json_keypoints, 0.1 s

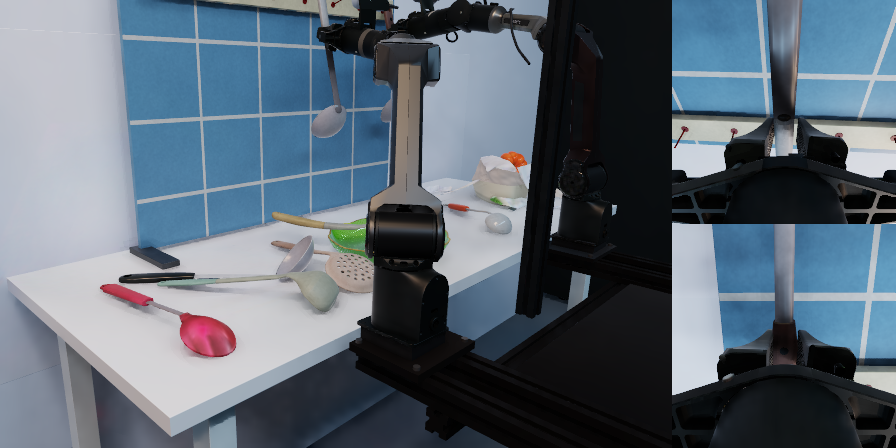R 536 -329 450, 99 -2 -16, 2 100 0, 18. L 497 -57 438, 98 -8 18, 8 100 0, 24. Camera -402 839 358, 67 -69 -27, -72 -70 1
{"right": {"points": [417.7, -325.9, 469.1, 535.8, -347.8, 450.3, 536.7, -309.5, 450.4]}, "left": {"points": [379.1, -47.3, 417.0, 498.7, -35.0, 438.2, 495.1, -78.9, 438.1]}}

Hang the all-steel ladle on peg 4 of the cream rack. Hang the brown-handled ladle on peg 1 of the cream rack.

{"right": {"points": [418.5, -325.3, 461.1, 535.7, -337.8, 436.6, 536.1, -317.8, 436.6]}, "left": {"points": [379.1, -47.4, 417.3, 497.7, -47.0, 438.2, 496.1, -66.9, 438.1]}}
